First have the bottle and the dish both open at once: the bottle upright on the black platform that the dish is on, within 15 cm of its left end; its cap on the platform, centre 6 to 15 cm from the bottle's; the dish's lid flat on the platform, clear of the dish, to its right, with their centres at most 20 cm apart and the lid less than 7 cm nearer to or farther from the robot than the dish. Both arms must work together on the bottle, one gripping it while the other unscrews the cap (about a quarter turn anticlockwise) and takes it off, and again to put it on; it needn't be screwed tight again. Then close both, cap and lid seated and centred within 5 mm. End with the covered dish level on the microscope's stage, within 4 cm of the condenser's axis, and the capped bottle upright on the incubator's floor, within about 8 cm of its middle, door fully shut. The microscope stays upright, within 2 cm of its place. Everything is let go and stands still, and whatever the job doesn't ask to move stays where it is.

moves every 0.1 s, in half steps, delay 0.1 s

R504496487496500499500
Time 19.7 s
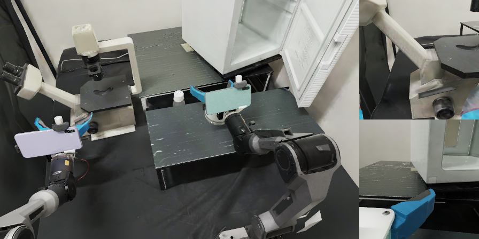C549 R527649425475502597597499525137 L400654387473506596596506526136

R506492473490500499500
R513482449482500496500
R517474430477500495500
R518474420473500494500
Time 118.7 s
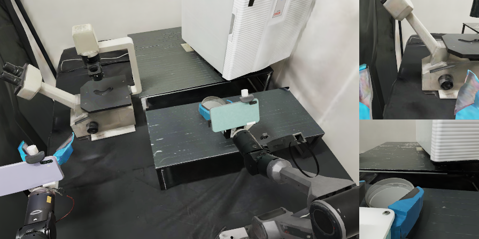C549 R530656403474519595596500527091 L398650358470508595595500530109

R502494507500502500518 L482476496507494501500
R503494506500502500508 L480476498506494503500
R503498506 L483476498507496501500
R504498504 L483476498507496501500
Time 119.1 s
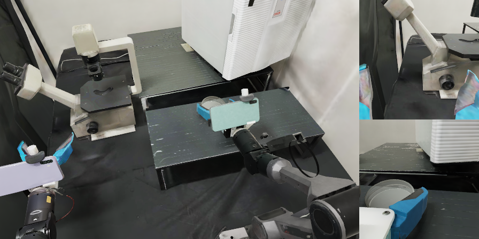C549 R530656404474519595596500526108 L398650358470508595595500530109

R504498504 L483476498507496501500
R502498504 L483476498506496503500
R502498504 L483476498507496504500
R502498504 L482476496507494504500
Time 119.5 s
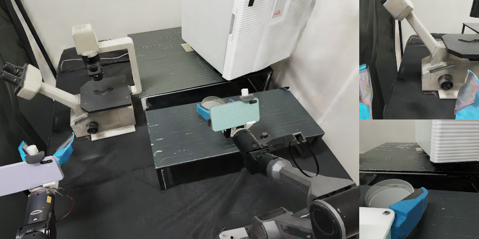C549 R530656404474519595597500526108 L398650358470508595595500530109

R502498504 L480476498507494504500
R502498504 L479476496507494504500
R502498504 L482476496507496501500
R502498504 L482476496507496501500
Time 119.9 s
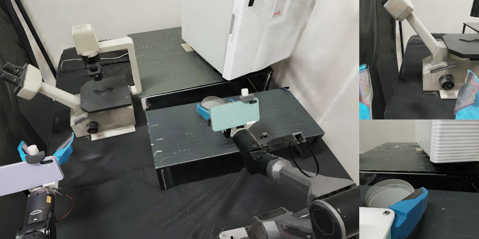C549 R530656404474519595597500526108 L398650358470508595595501530109

R503498503 L483478498507496501500
R504498504 L483476498507496501500
R503498506 L483476498506494503500
R502498504 L483476498506494503500
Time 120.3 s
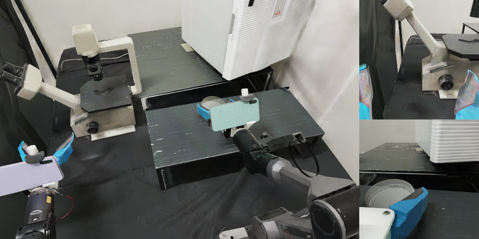C549 R530656404474519595597500526108 L398650358470508595595500530109

R502498504 L482478496506494503500
L480476498507496501500
L482476496507496501500
L483476498507496501500
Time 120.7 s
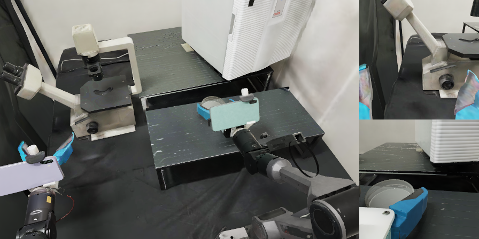C549 R530656404474519595597500526108 L398650358470508595595500530109

L483474498509496503500
L483474498507494504500
L483474498507494504500
L482476496507494504500
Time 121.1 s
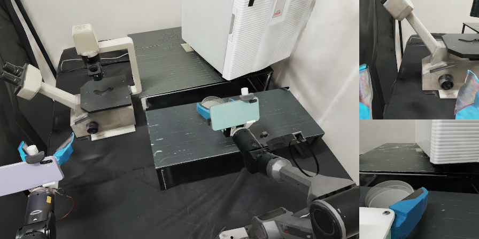C549 R530655404474519595597500526108 L398650358470508595595500530109

L482476496507496501500
L483476498507496501500
L483476498507496501500
L482476496507496501500
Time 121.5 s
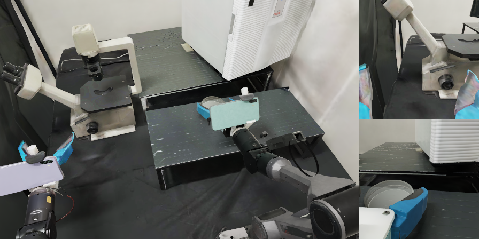C549 R530655404475519595597500526108 L398650358470508595595500530109

L482476496506494503500
L483476498507494504500
L482476496507496504500
L482476496507496501500
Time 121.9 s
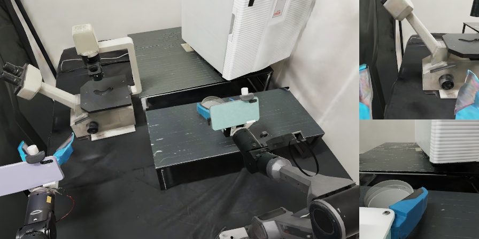C549 R530655404475519595597500526108 L398650358470508595595500530109

L482476496507496501500
L483476498507496501500
L483476498509494503500
L483476498509494503500
